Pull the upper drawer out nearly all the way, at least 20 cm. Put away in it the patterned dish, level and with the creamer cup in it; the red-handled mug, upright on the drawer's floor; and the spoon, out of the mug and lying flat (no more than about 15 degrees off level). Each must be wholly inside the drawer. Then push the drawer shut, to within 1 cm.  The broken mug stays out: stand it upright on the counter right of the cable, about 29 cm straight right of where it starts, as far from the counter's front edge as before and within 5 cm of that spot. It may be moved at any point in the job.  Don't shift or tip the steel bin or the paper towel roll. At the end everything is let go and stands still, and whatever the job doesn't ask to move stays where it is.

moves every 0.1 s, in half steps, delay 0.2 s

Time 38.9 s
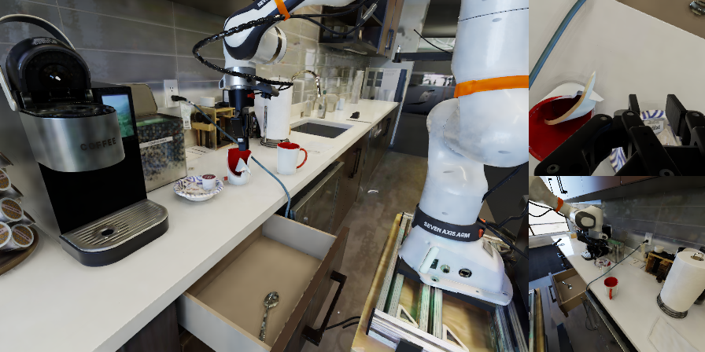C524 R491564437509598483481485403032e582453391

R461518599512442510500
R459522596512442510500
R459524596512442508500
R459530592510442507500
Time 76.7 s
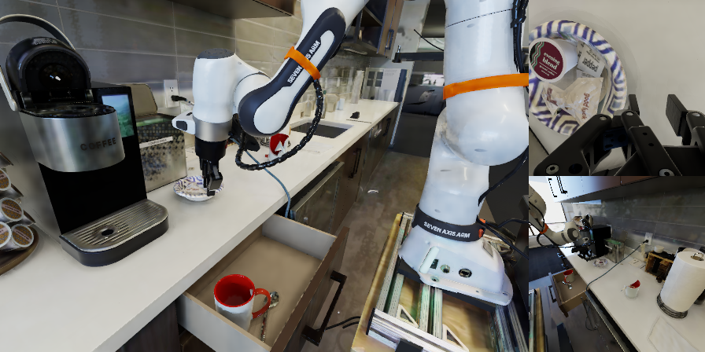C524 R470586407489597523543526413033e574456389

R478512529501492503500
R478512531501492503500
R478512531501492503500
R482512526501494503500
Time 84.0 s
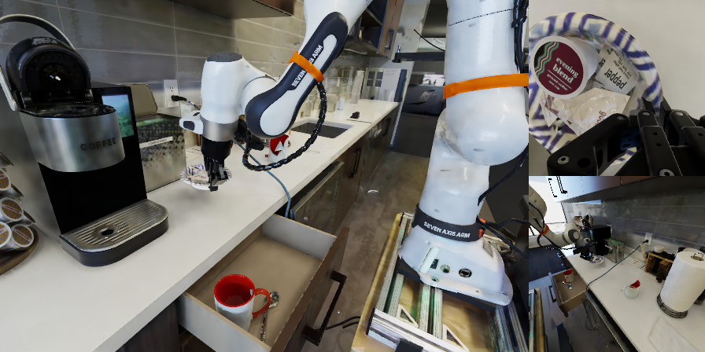C524 R472587412487596524546528416010e575455390

R494504500
R494504500
R494504500
R494504500
R494504500
R494504500
R494504500
R492502500
R492500500
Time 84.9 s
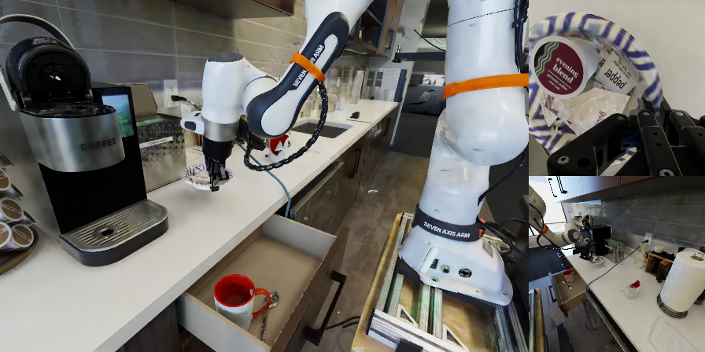C524 R473587412487596524546527416010e576455390

R494500500
R496500499
hold
hold
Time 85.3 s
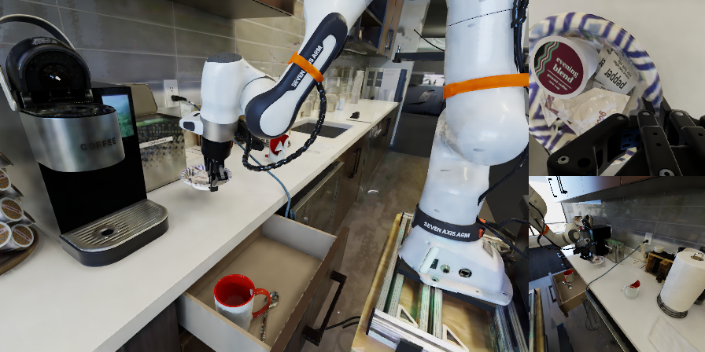C524 R472587412487596524546527416010e575456390

hold
R520500489500514500490
R538500478500526500490
R563500467500540500490
R585498457501550498490
R600490456501554496490
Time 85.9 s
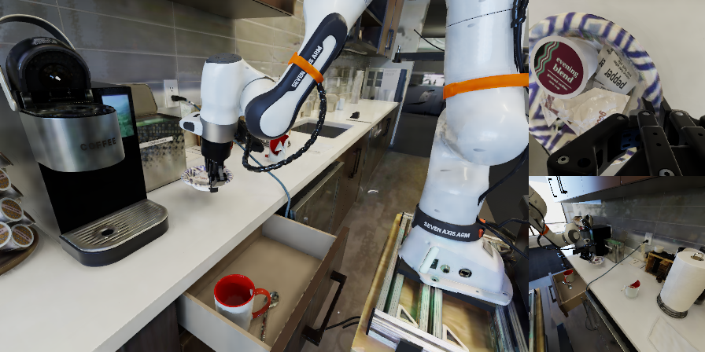C524 R473588411488596524541527413010e575456390

R607484458501558496490
R609480459503558497490
R609480461503558497490
R609482461503558499490
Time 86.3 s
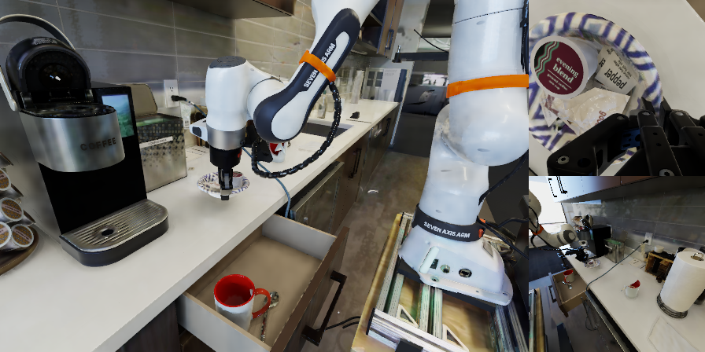C524 R483590404496597524518525405010e578454386

R609484461503560499490
R611484461503560499490
R609484461503560497490
R608484463503558497490
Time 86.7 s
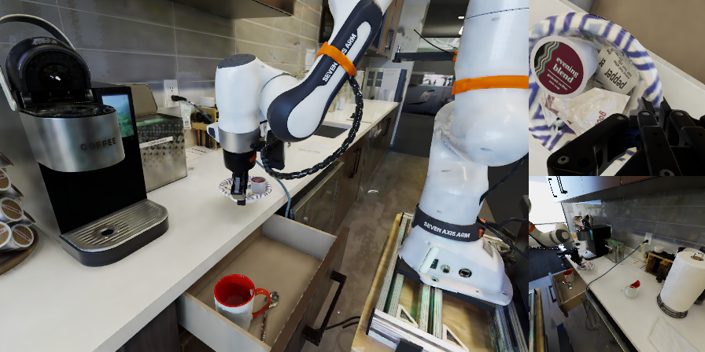C524 R495589397504597523491523403010e585451383

R606484462505558497490
R606492464504558499490
R606498464504558499490
R593522470504552499490
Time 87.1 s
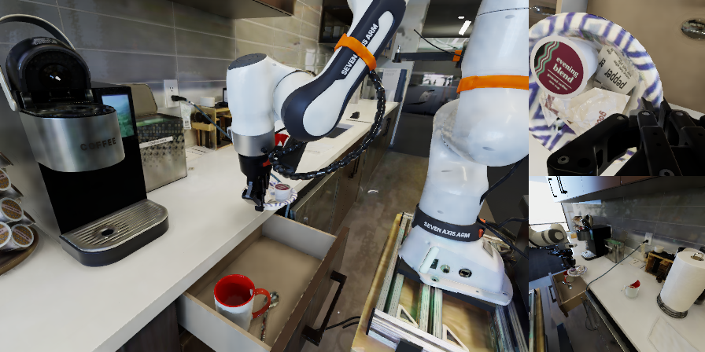C524 R508589391512597520464523409010e591449379

R581542477504544499490
R555564490504530499490
R530580497502520501490
R511594504502512501490
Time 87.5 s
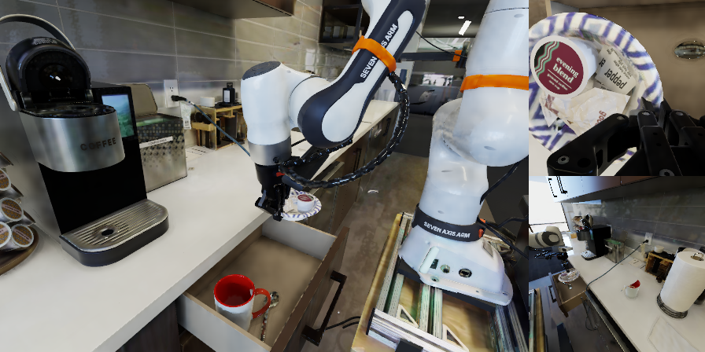C524 R519593386517597517444524420010e593448378

R501604509502508501490
R499606510
R495604511
R491600510
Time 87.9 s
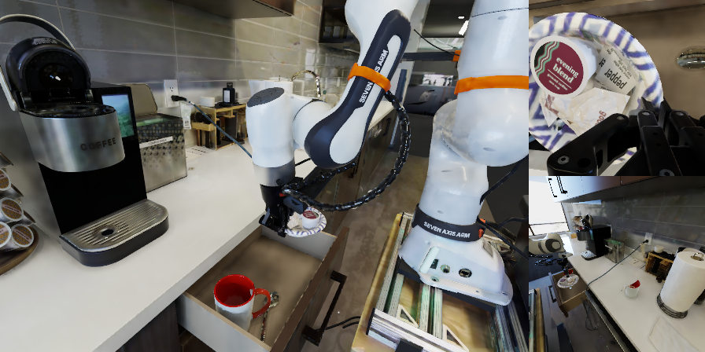C524 R522605385518597517440525424010e585451381

R491596510
R491594508
R492594504
R493590502
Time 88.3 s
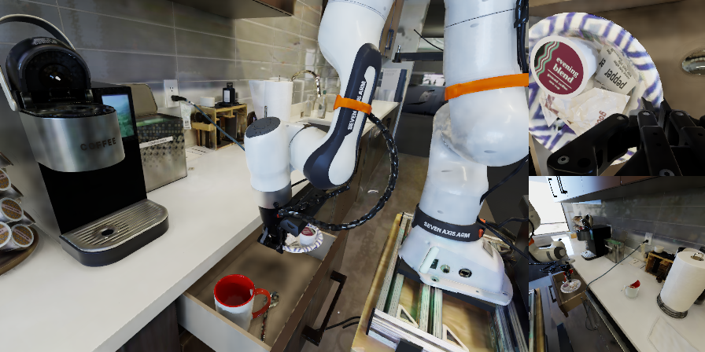C524 R521618386519597516440524424010e571457386

R493582502
R493568502
R493554502
R494544505
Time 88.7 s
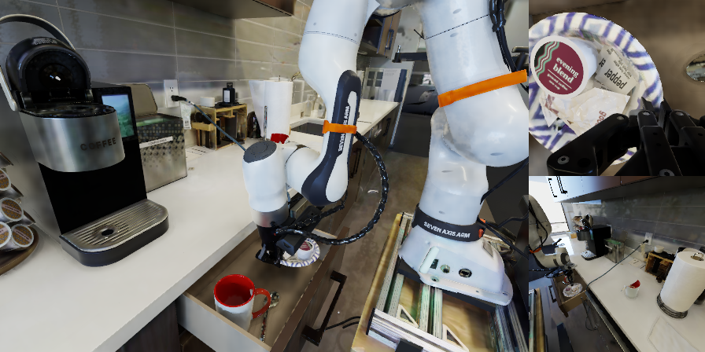C524 R521631386519597516439524424010e560465389

R496530505
R499524504
R499522504
R501520504
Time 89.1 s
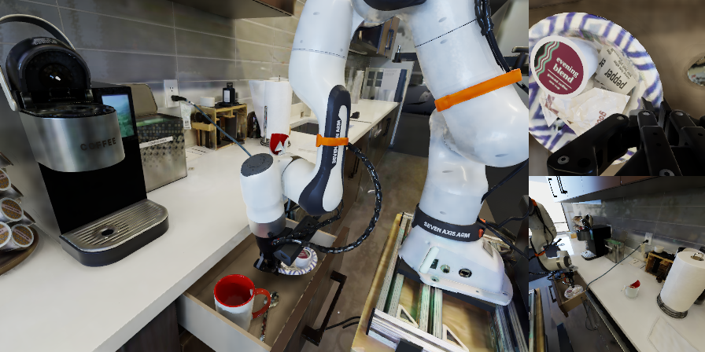C524 R520637386520597516439525424010e555470390

R501520503
R501522503
R501522503
R503516503
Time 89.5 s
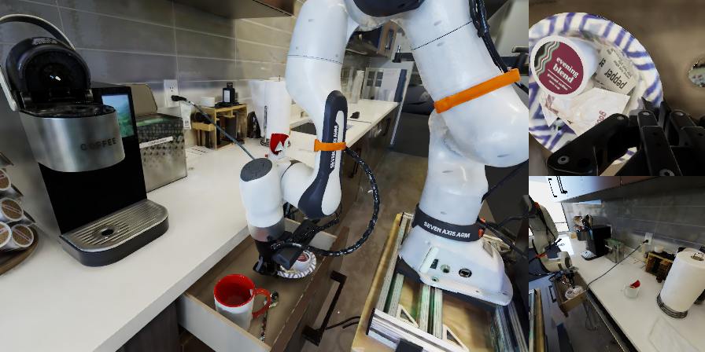C524 R520639386520597516439525424010e552472389

R503510503
R503506505
R503504505
R503504505
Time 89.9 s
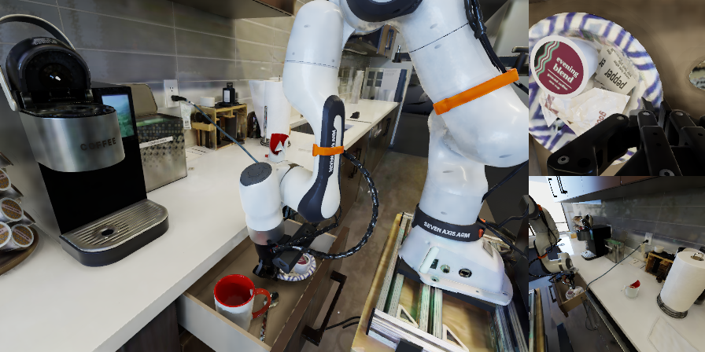C524 R520641386520597516439525425010e551474389

R503502503
R504502501
R504500499
R504500499
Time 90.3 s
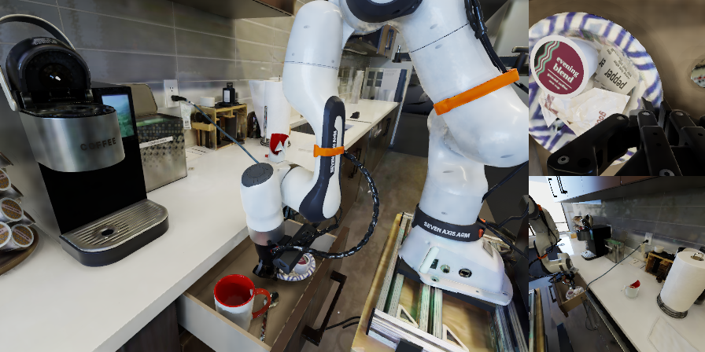C524 R519642387519597517439525425010e551474389

R504500499
R504500499
R504500499
R504500499
R504500499500500500523
R504500499500500500523
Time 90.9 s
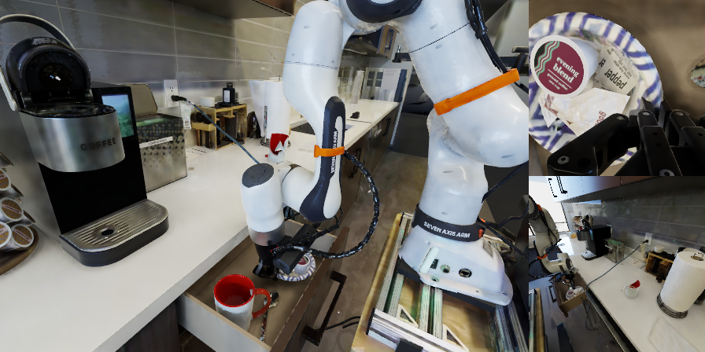C524 R519642387518597517439525425010e551474388

R504500499500500500523
R500498500500500500515
R496496501502500501506
R494496500
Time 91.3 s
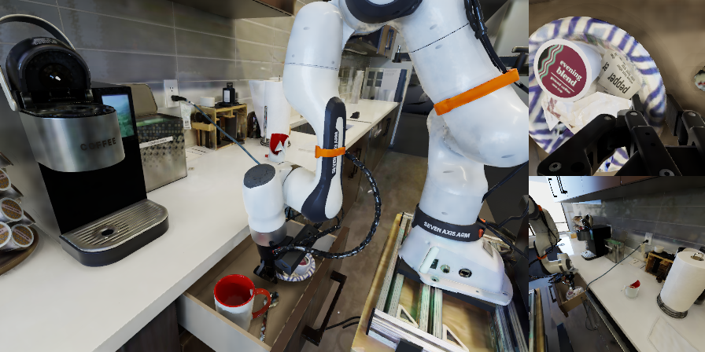C524 R521642387519597517439525425031e550474388

R494496500
R494496500
R495496503
R494496505
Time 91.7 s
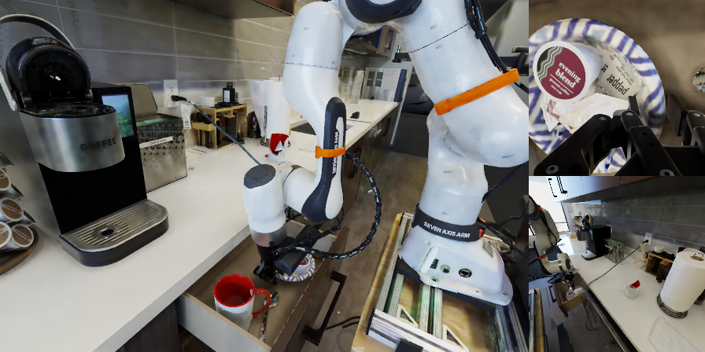C524 R521642386519597517439525425034e550474388

R496496505
R499496504
R496478499
R494458494
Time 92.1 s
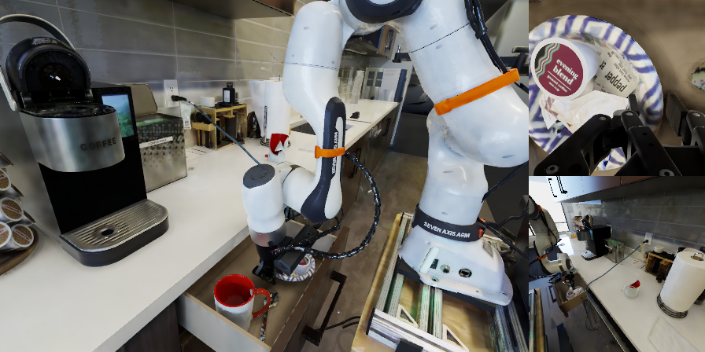C524 R520642386518597517439525425034e551474388

R497434489503496499500
R505416483503496497500
R527394473506490494500
R544376468509486490500
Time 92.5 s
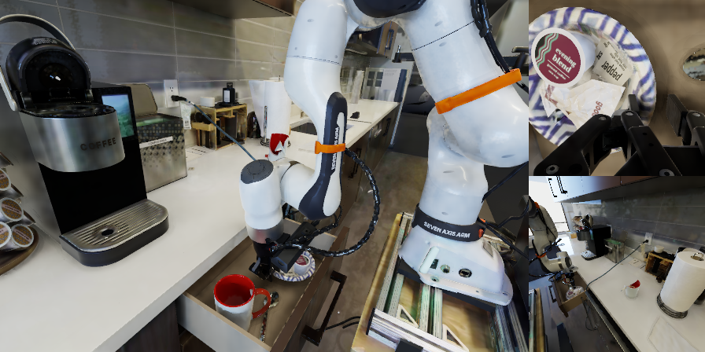C524 R517638386517597518439525425034e553471387

R559362460512484489500
R567356452514482490500
R570372444511482491465
R569392440511482493465
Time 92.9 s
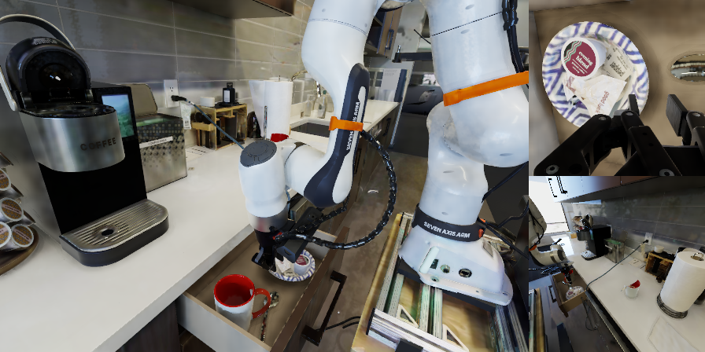C524 R519623380518595524444530423034e565461383

R568422435506482494469
R565444432502484494478
R563466427499486496488
R559478424497488495500
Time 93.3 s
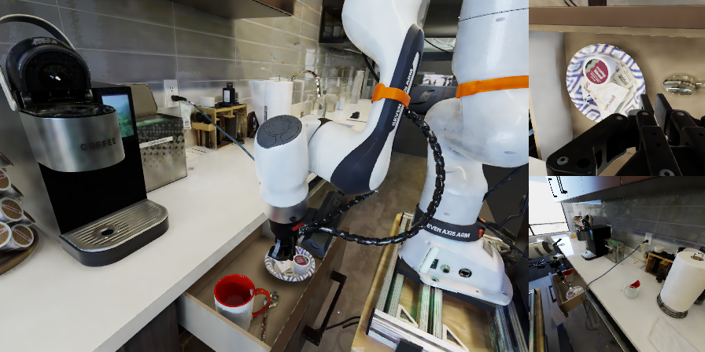C524 R526608370517594531451535420007e581452376

R558486422497488497500
R554490421497490497500
R553492418497492497500
R551492417496492499500
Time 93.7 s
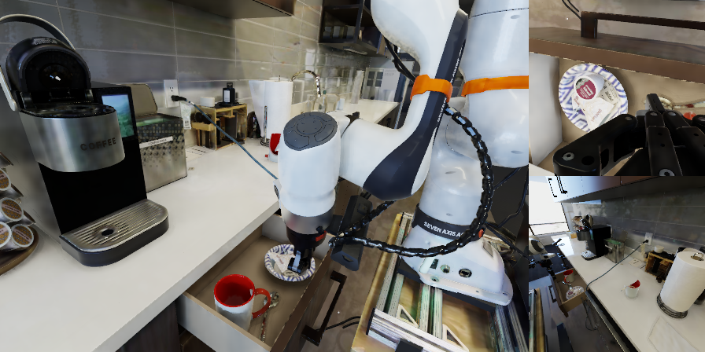C524 R533605358514594531457534417000e587450372

R551496417496492499500
R551498417496492499500
R547516424496492499500
R545534430494494498500
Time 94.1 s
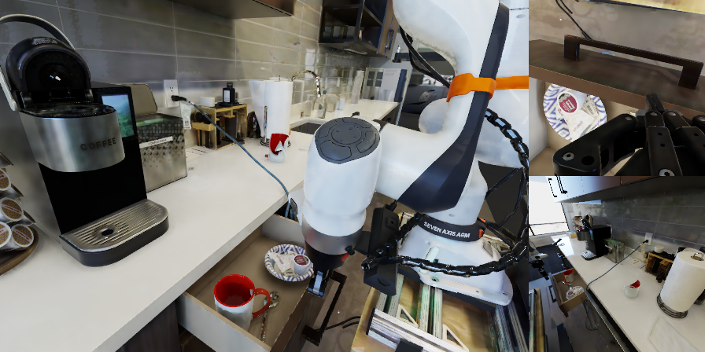C524 R540605345512594531462533414000e589450369

R535564448495496496500
R526588464495498496500
R517604478495500494500
R511610485494502494500
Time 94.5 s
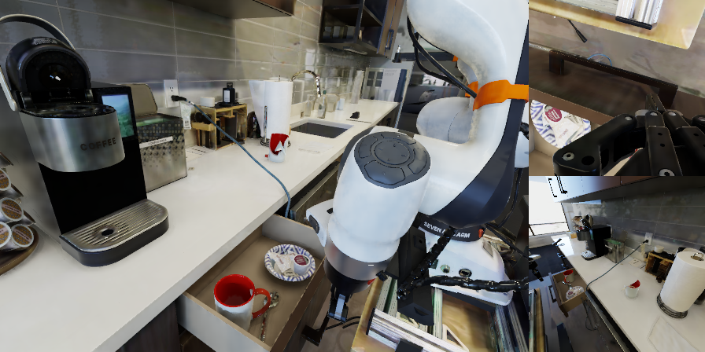C524 R545608337509595531465532412000e587451367

R505588485494504492500
R503578484494504492500
R499568483495502494500
R499562483
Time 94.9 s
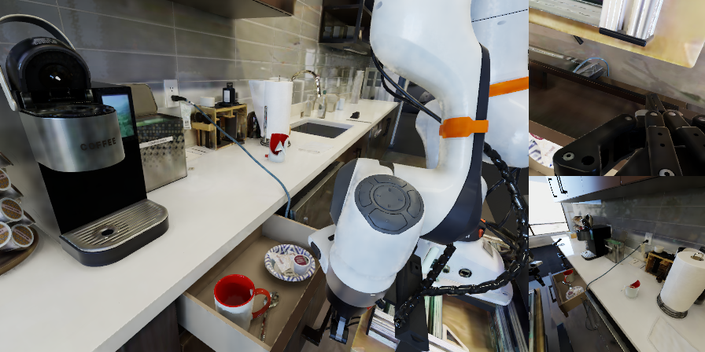C524 R547620338510595531465532412000e573457365

R501556484
R503542484
R501538484
R500532485
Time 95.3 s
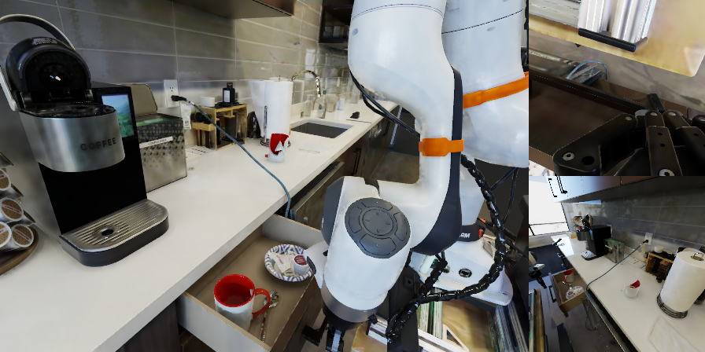C524 R546627337510595531465533412000e565462363

R500532487
R502532488
R504534489
R504534489
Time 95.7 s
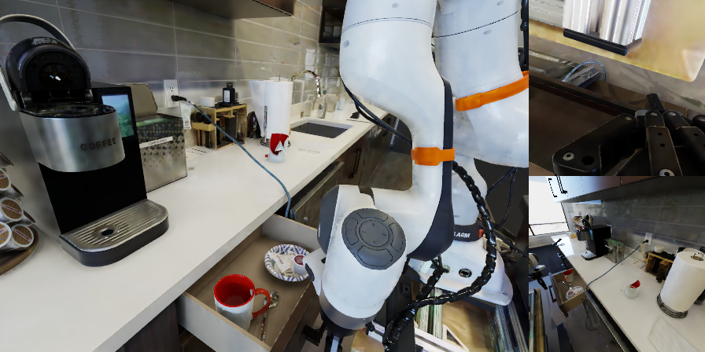C524 R546631337510595531465533412000e562464362

R504528487
R504522487
R502516486
R502512488
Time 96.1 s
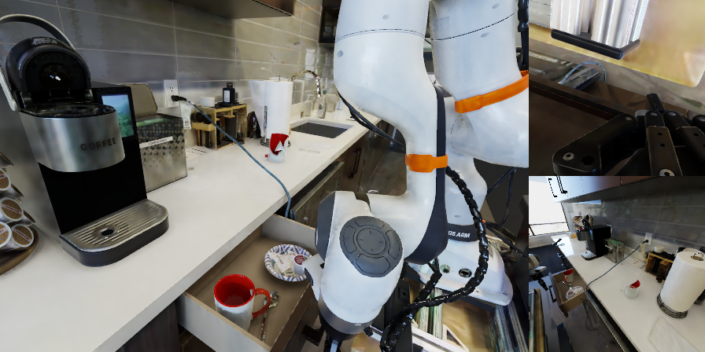C524 R546633337510595531465533412000e560466361

R502512488
R503510490
R504508495
R503506497
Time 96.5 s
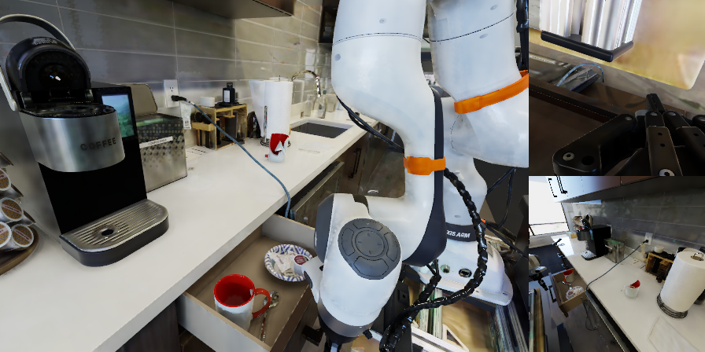C524 R546634336511595530465532412000e559467361

hold
hold
hold
hold
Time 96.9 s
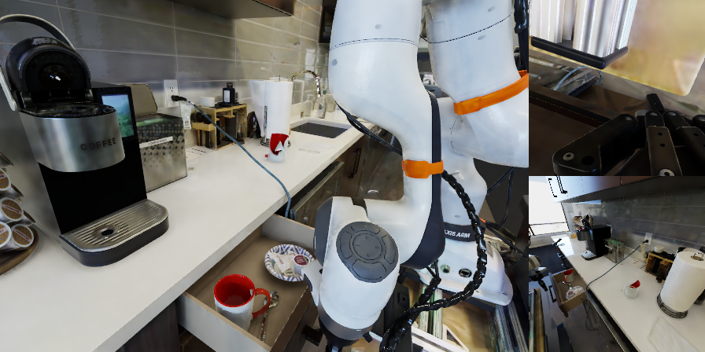C524 R547636336512595529465531412000e558468361

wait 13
R479498512501500503500
R461498524503500505500
R438498537504498508500
R426498544505498510500
R412498552507498511500
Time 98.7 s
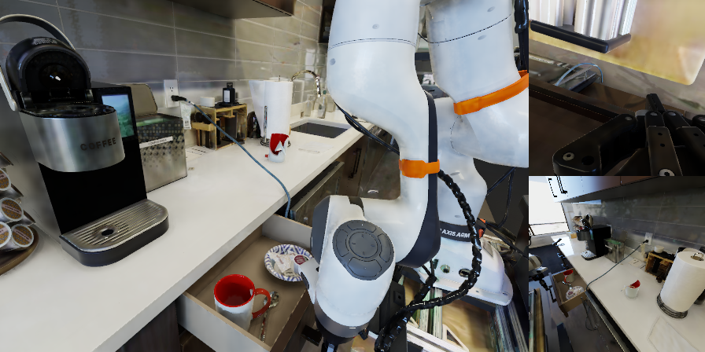C524 R544636337511595529465531412000e558468361

R400498559509498511500
R395498561509498511500
R395498561509496511500
R397500562510494509500
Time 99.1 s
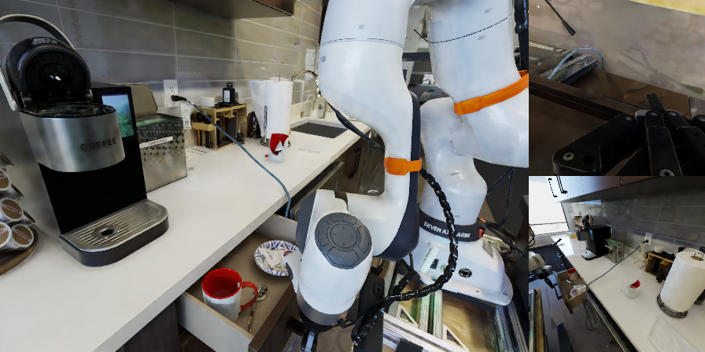C524 R535635343506595531463531412000e557468362

R397502562510494509500
R399504563510494507500
R399508563512494508500
R398508565512494508500
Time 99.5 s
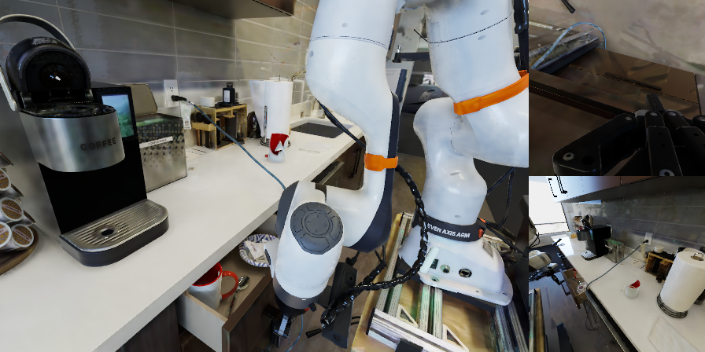C524 R522635350500594534462531413000e556469364

R396508564512494508500
R398508565512496508500
R403508562513496506500
R424508550510496503500
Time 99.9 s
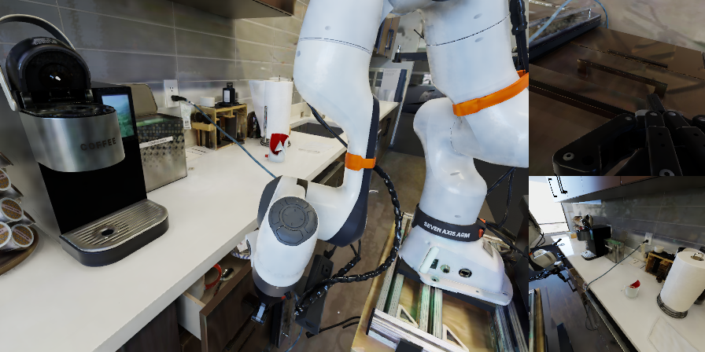C524 R510634358494593536461531413000e554471365

R435508540510496503500
R447508536508496500500
R452510533508496500500
R454510534507496498500
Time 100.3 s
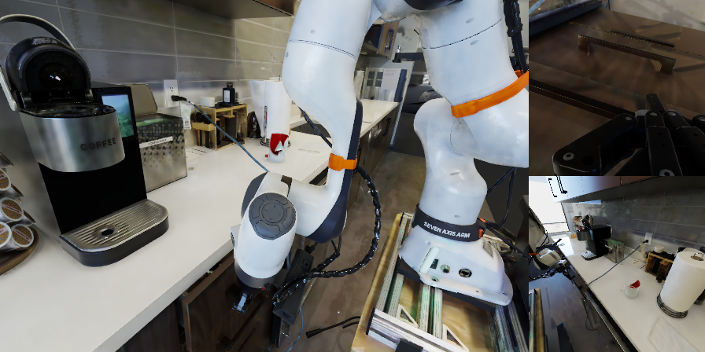C524 R501634363491592538460532414000e552473366

R461510530507496498500
R461510530507496498500
R464510529505496497500
R466510529505496497500
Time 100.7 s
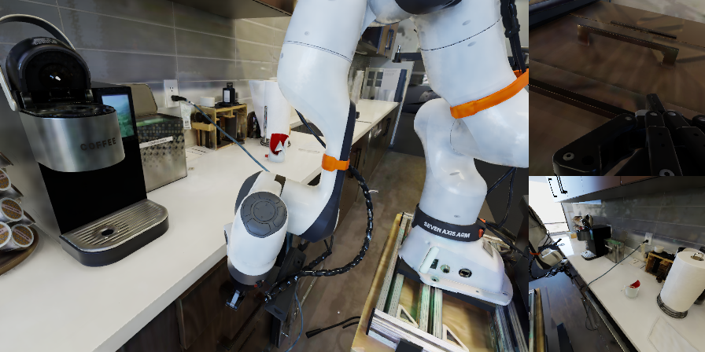C524 R497634365490591539460532414000e551474366

R471508526506496495500
R471508526506496495500
R469508526506498495500
R468508528505498497500
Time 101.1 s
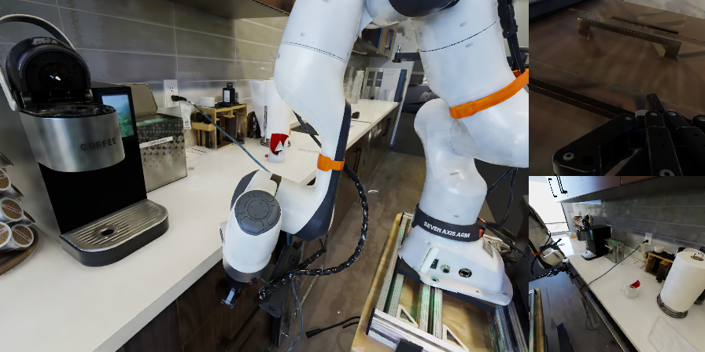C524 R494634367489591539460532414000e550474367

R471508526505498497500
R471508525505498497500
R471508525505498497500
R471506525505498497500
R471506525505498497500
R471506525505498497500
R471506525
R471506525
R471506525
R488500513
R503494503
R524486489
R543480476
R560466468503500497540
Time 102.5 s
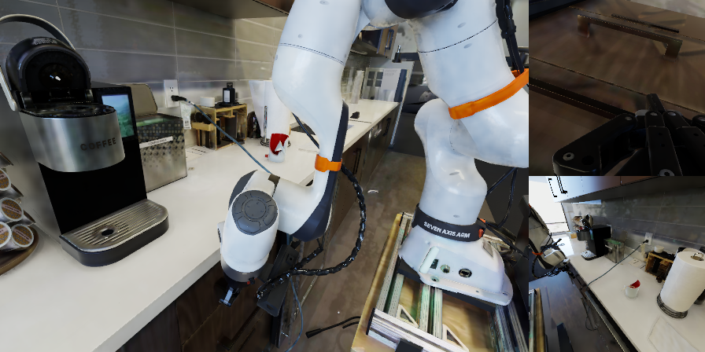C524 R494635367489591539461532414000e550474367

R571454468501502496540
R568424475494502494540
R564396484486502491540
R557372491478502489540
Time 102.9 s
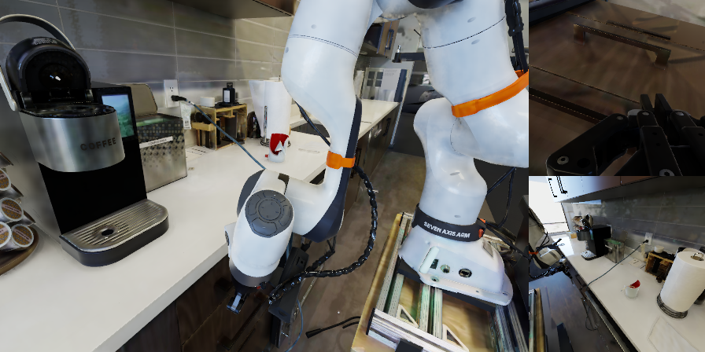C524 R499632361488592538462531413015e554471366

R556358495473500487540
R551374499474498490540
R547396502478496491540
R541438504485496493532
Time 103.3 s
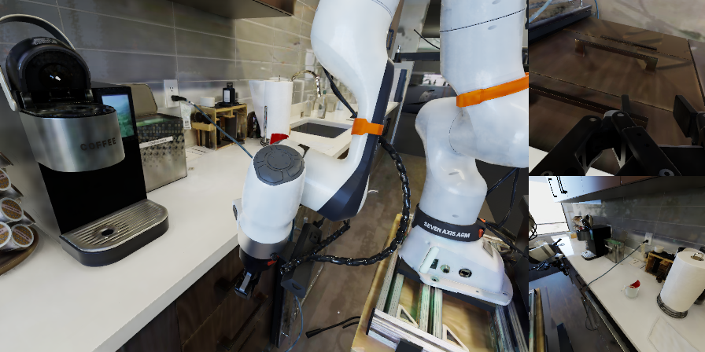C524 R504615357493596528461523411051e567460371

R532470504491498495523
R524492503495498496514
R518504502497498495505
R514506502497498495500
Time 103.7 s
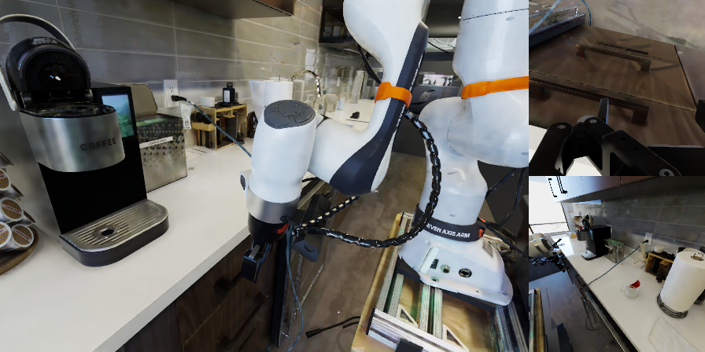C524 R507604357493597522462518409085e580453374

R510506501497498495500
R508504502
R504502501
hold
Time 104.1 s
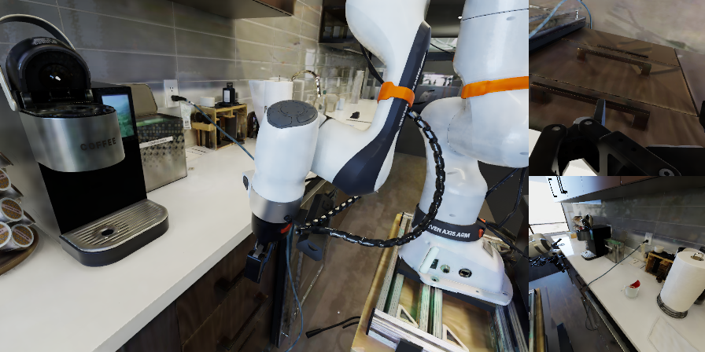C524 R509605357494598521463518409087e580452374

hold
hold
hold
hold
